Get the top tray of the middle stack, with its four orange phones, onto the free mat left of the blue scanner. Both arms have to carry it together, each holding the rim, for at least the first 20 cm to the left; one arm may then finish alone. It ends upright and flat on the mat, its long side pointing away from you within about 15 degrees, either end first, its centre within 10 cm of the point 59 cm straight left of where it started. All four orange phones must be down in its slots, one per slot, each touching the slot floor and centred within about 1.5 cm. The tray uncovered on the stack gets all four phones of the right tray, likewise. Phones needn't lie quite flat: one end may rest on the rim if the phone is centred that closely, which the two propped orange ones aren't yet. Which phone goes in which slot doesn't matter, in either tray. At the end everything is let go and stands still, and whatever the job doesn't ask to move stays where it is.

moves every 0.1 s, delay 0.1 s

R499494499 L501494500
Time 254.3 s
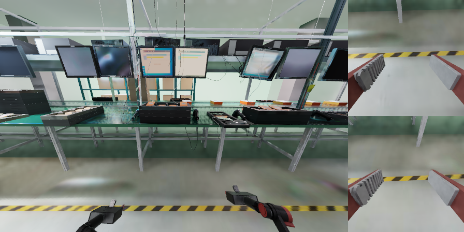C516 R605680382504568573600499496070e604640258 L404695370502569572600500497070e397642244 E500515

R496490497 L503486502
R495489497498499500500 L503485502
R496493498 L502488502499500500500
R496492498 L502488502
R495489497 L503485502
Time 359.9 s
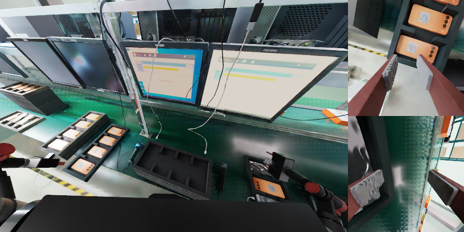C542 R668676331524563573521423560069e619632212 L317662313500594535600500500030e364625246 E500541

R500504501
R500504501
R500504500
R500503500
R500503501
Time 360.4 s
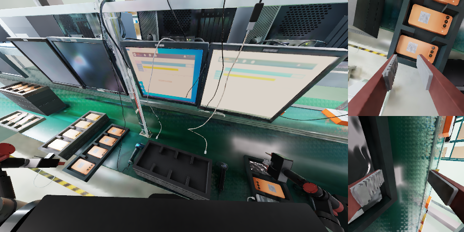C542 R669678331524564573521423560069e619632212 L317662313500594535600500500030e364625246 E500541

R500504501
R500503501
R500503500
R500504500
R500503501
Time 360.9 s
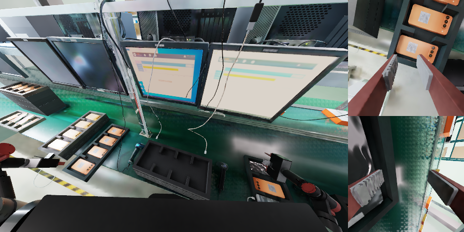C542 R669680331524564573521423560069e618632212 L317662313500594535600500500030e364625246 E500541

R500502501
R500502500
R500502500
hold
hold
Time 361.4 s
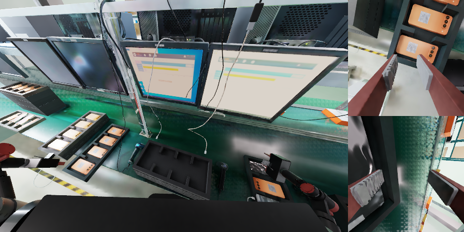C542 R669682331524564573521423560069e618632213 L317662313500594535600500500030e364625246 E500541

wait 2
R502505503
R503509507
R502508506
R501507503
R500506501
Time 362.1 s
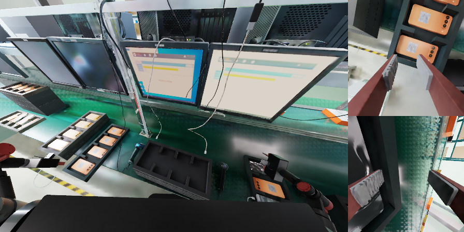C542 R669685333524564573521423560069e618633215 L317662313500594535600500500030e364625246 E500541

R500504500
R500503498
R499502496
R498500495
R498499494
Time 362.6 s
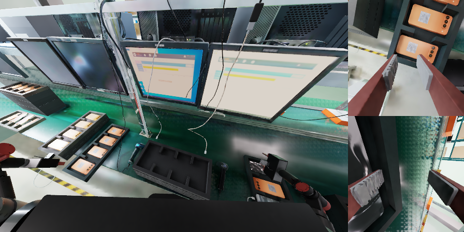C542 R669686333524563574521422559069e618633215 L317662313500594535600500500030e364625246 E500541

R499494495499500500500
R499488497
R500491498
R499496496493500502500
R498496494486500504500
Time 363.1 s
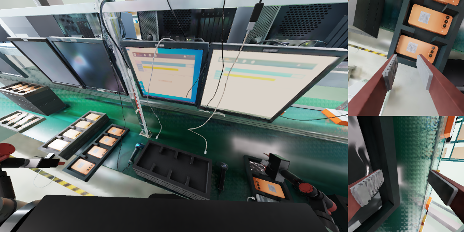C542 R668683331523566572521425562069e619632214 L317662313500594535600500500030e364625246 E500541

R499496493484500504500
R499498492483500504500
R499499492482500505500
R498499492482500505500
R498498492483500505500
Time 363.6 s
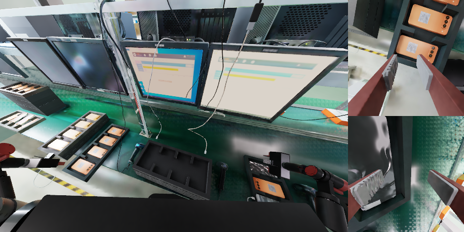C542 R667683326515587547528451582069e628631227 L317662313500594535600500500030e364625246 E500541

R498498492483500505500
R499498492483500505500
R499498492482500505500
R498498492482500505500
R498497493484500505500
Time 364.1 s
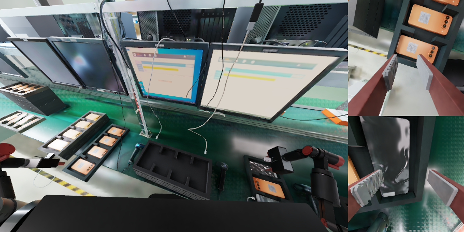C542 R665683321505599515531484594069e636626245 L317662313500594535600500500030e364625246 E500541

R499497497491500503500
R499499498492500503500
R499502495489500503500
R499501496490500503500
R499502498495500502500
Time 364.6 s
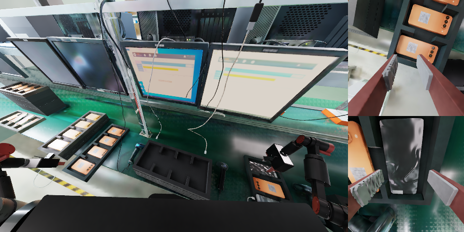C542 R664684318498600493532507595069e638621258 L317662313500594535600500500030e364625246 E500541

R500503500
R500504500
R500503500499500500500
R500503499
R500504499
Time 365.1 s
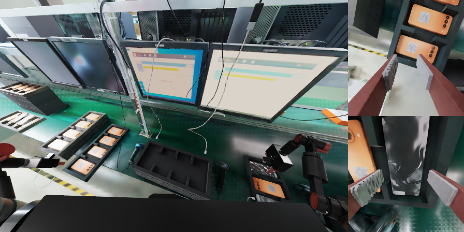C542 R664685317497599490532511594069e639620261 L317662313500594535600500500030e364625246 E500541

R500504500
R500503500499500500500
R500503500
R500503500
R500503499499500501500
